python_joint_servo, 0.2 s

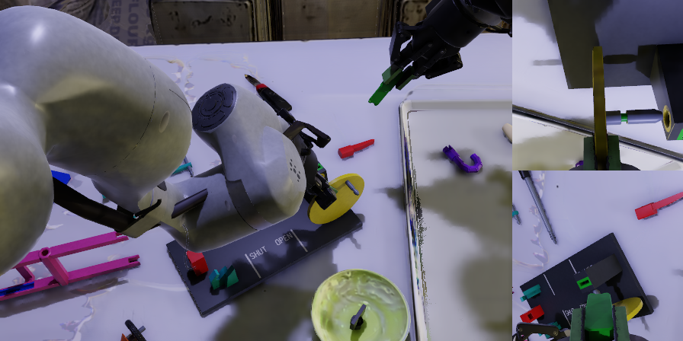R joints 6 26 0 -94 39 118 -15, 671 -105 247, 2 56 -83, 5 -83 -56, 20. L joints 4 19 -36 -135 -41 177 -110, 527 9 118, 28 -40 -87, 82 57 1, 8. Camera -8 13 846, 62 13 -78, 9 -99 -9
right.servo_j([0.113, 0.448, 0.001, -1.645, 0.680, 2.067, -0.265])
right.gripper.move(0.020)
left.servo_j([0.071, 0.338, -0.620, -2.353, -0.718, 3.085, -1.924])
left.gripper.move(0.008)

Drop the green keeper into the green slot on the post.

right.gripper.move(0.000)
left.servo_j([0.068, 0.341, -0.617, -2.347, -0.715, 3.083, -1.926])
left.gripper.move(0.000)
